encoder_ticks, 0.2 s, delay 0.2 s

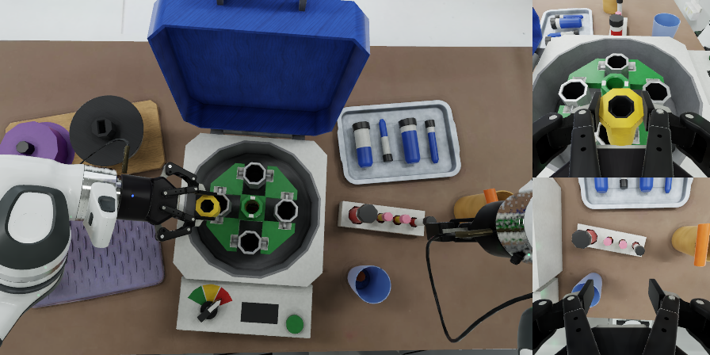R joints 55 -25 -38 -122 -16 101 20, 448 -319 272, 0 0 -100, 7 -100 0, 67. L joints -24 -2 8 -126 -67 113 116, 491 104 207, -6 -85 -52, -100 6 2, 43. Camera 444 9 851, 16 -2 -99, 0 -100 2
2676,1765,1619,662,1870,3197,2281,67,1776,2025,2139,611,1288,3339,3373,43

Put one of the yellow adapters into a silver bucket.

2676,1765,1619,662,1870,3198,2281,66,1767,2050,2149,632,1263,3327,3395,3
